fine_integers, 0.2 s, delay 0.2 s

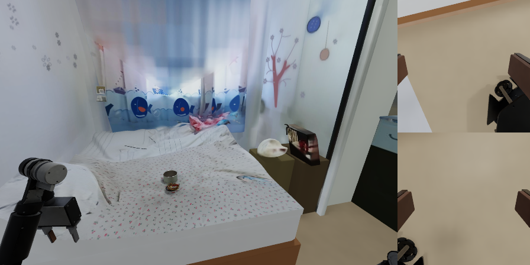R 467 -474 50, 28 0 -96, -2 -100 -1, 74. L 565 467 194, 4 -3 -100, 0 -100 3, 74. Base. Camera 117 -1 747, 94 -1 -33, 0 -100 0
46744,-47375,5024,-31031,408,-4443,7400,56525,46707,19378,31119,-69,616,7400,0,0,0

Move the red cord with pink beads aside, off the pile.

46731,-47365,5008,-31036,403,-4444,7400,56526,46695,19378,31117,-67,618,7400,1982,-12,-216
